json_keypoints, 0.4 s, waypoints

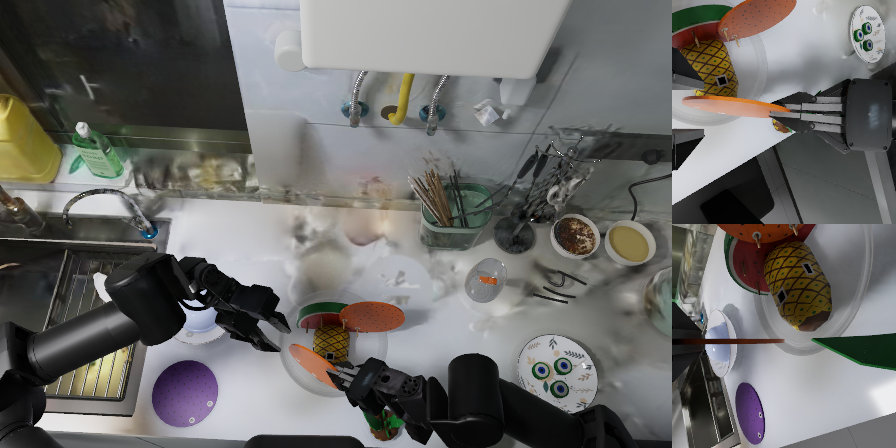R 279 -41 184, 34 66 -67, -85 52 7, 4. L 329 73 233, -24 -59 -77, -93 38 0, 31. Camera 52 -26 1252, 45 0 -89, 5 -100 2
{"right": {"points": [238.5, -119.9, 264.9, 289.7, -47.1, 183.5, 269.2, -34.7, 185.3]}, "left": {"points": [357.9, 144.2, 325.0, 305.3, 82.6, 232.8, 352.5, 63.4, 232.8]}}

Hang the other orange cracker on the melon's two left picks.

{"right": {"points": [258.3, -106.6, 282.1, 296.6, -40.2, 189.2, 278.0, -32.7, 189.0]}, "left": {"points": [358.0, 144.1, 325.0, 305.1, 82.6, 233.0, 352.7, 63.2, 232.9]}}
